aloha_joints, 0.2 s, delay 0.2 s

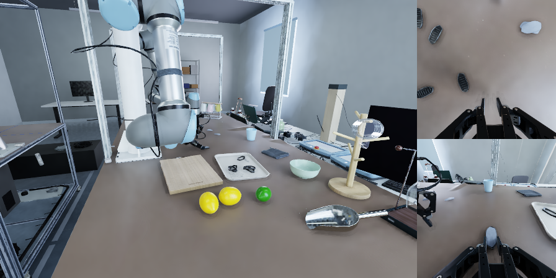R joints 4 -61 83 -50 39 68, 385 -68 17, 81 15 -57, 18 -98 0, 29. L joints -27 -123 -93 -97 -108 -123, 388 138 27, 0 0 -100, 79 -61 0, 33. Camera 49 -1247 464, 29 91 -31, 95 -31 0
[-0.476, -2.148, -1.623, -1.690, -1.890, -2.153, 0.38, 0.070, -1.068, 1.454, -0.877, 0.677, 1.190, 0.32]

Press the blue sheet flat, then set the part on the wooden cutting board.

[-0.486, -1.928, -1.817, -1.717, -1.895, -2.510, 0.38, 0.069, -1.068, 1.453, -0.881, 0.681, 1.189, 0.00]
